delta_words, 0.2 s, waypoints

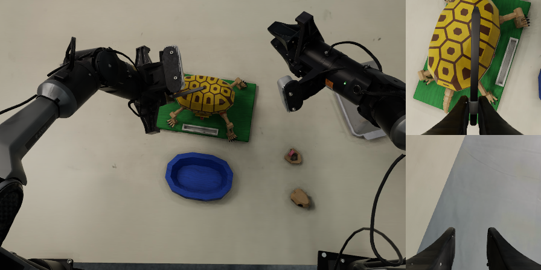R 124 629 405, -62 33 71, -26 -94 21, 30. L -80 738 336, 42 89 19, 14 14 -98, 10. Camera 865, -1 94 33, 100 1 0

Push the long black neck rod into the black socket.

R left 51 down 23 near 38 tipaway 7 ccw 22 tipright 8 close 1 L right 10 up 17 away 1 tipaway 2 cw 1 tipright 2 close 10
